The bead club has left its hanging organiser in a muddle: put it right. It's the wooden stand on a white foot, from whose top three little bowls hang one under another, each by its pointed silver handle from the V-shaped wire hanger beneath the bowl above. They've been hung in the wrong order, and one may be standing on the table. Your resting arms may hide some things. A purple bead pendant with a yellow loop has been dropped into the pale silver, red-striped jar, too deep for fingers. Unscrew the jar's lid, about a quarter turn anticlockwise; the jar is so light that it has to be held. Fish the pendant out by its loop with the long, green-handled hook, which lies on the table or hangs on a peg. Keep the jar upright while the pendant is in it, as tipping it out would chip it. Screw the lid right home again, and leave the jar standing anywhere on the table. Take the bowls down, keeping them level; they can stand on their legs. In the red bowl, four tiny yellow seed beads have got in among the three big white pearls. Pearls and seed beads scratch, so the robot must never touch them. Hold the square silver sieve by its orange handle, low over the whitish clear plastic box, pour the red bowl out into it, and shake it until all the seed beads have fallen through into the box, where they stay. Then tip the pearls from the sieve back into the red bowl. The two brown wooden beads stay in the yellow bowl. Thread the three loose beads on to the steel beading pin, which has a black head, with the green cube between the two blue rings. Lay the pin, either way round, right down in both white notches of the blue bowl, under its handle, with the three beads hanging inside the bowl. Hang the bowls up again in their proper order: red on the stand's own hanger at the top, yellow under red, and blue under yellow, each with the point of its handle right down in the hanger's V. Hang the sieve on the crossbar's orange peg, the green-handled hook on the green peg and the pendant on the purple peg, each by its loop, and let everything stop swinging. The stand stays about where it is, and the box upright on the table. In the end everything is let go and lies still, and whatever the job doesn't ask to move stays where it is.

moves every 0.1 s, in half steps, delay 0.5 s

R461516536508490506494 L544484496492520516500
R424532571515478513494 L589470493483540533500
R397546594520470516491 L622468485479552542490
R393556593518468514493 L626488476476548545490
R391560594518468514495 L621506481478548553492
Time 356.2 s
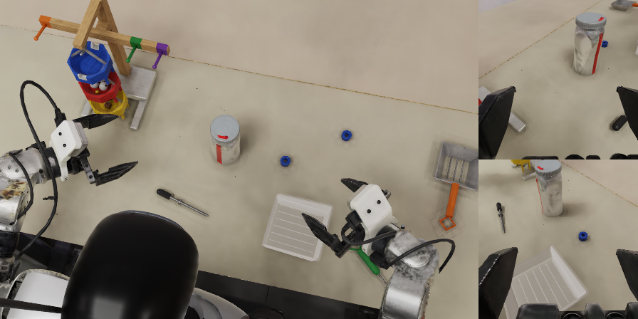C570 R533717311437542565573504568082e545707241 L454720338586527542542507409082e406713278

R391558594520466514500 L614514495481550560500
R428544558512476507500 L568526533490550568500
R466528520504488499500 L524534568495548575500
R493510497501496496500 L490532562500528553500
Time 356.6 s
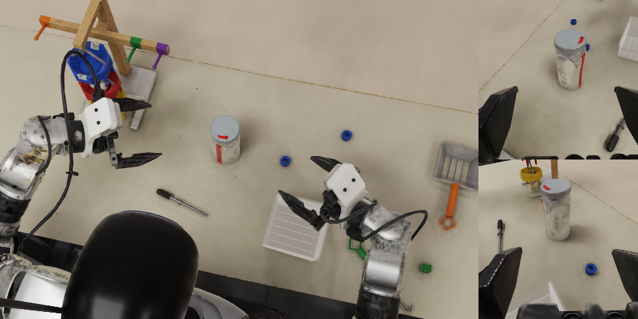C570 R518722326425527560563502578071e541713254 L473711338587546518515509402073e412705295

R490496500 L478526538501508531500
R490492500 L479512515500498510500
R490492500 L496496507
R492492502 L499492506
